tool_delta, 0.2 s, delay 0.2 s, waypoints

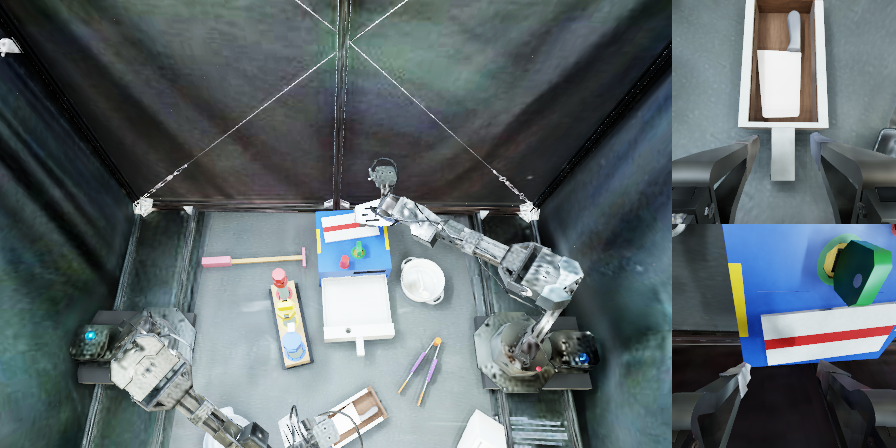R 117 1064 547, -20 89 41, -98 -15 -15, 60. L -19 1187 13, 46 85 26, 50 -1 -86, 44. Camera 1228, 1 90 44, 100 -2 0

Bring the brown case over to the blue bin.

R500500500500500500501 L489499516500500501501
